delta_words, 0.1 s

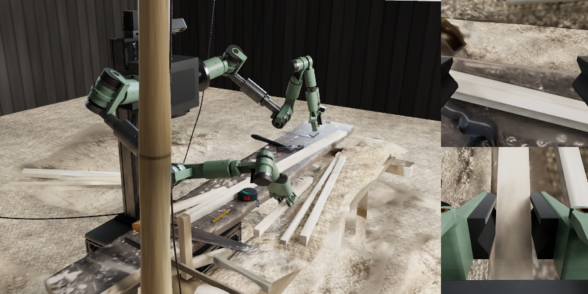R 250 790 1552, 32 77 55, 86 1 -51, 23. L 477 669 2104, 21 98 -2, -44 8 -89, 75. Camera 845, 0 34 94, 100 0 0

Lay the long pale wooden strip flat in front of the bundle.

R down 4 tipaway 0 close 23 L right 0
